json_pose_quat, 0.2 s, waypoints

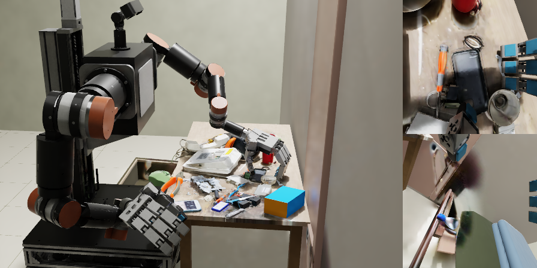R 278 -479 112, 75 1 -66, -1 100 -1, 141, tips -101 -34 149, -164 -200 127, -135 -219 125, -105 -237 123. L 536 121 31, -17 9 -98, 97 22 -14, 71, tips -103 56 141, -117 143 143, -88 157 142, -58 169 138. Camera 477 -1714 864, -10 93 -34, 99 10 0
{"right": {"position": [0.278, -0.479, 0.112], "rotation": [0.413, -0.007, 0.911, 0.000], "gripper": 0.141, "thumb": [-0.101, -0.034, 0.149], "index": [-0.164, -0.200, 0.127], "middle": [-0.135, -0.219, 0.125], "ring": [-0.105, -0.237, 0.123]}, "left": {"position": [0.536, 0.121, 0.031], "rotation": [0.094, -0.626, -0.774, 0.017], "gripper": 0.071, "thumb": [-0.103, 0.056, 0.141], "index": [-0.117, 0.143, 0.143], "middle": [-0.088, 0.157, 0.142], "ring": [-0.058, 0.169, 0.138]}}

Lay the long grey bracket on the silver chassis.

{"right": {"gripper": 0.142}, "left": {"position": [0.536, 0.119, 0.031], "rotation": [0.095, -0.631, -0.769, 0.017], "gripper": 0.075, "index": [-0.116, 0.142, 0.143], "middle": [-0.088, 0.158, 0.142], "ring": [-0.058, 0.168, 0.137]}}
